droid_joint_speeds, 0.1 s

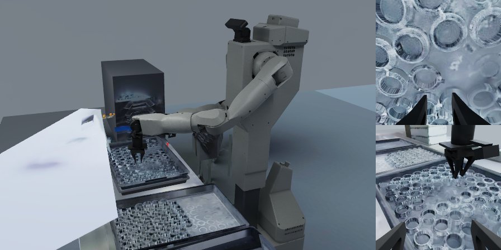R joints 14 -26 2 105 -18 -4 46, 498 -173 148, 59 80 -15, 81 -59 0, 66. L joints 58 12 -70 -55 -28 28 80, 694 -10 87, 0 0 -100, -98 20 0, 25. Torso joints -266. Base. Camera 1054 1680 918, -34 -88 -34, -93 36 0

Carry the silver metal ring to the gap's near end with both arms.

[0.00, 0.00, 0.00, 0.00, 0.00, 0.00, 0.00, 0.28, 0.00, -0.08, -0.06, 0.17, -0.01, -0.19, -0.07, 0.70, 0.000, 0.000, 0.000, 0.00]
